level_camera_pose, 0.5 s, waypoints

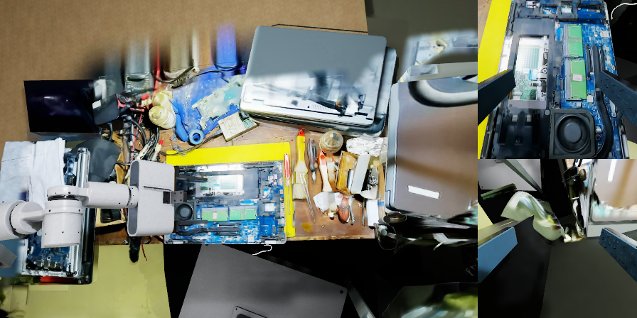R 334 513 -137, 1 100 -2, 28 2 96, 94. L -226 817 34, 61 79 -2, 4 -5 -100, 94. Camera 889, -16 97 16, 99 16 0
R584628216501600498528502596094 L443704259561579498504495400094

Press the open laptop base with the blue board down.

L445704257564577498502496400094
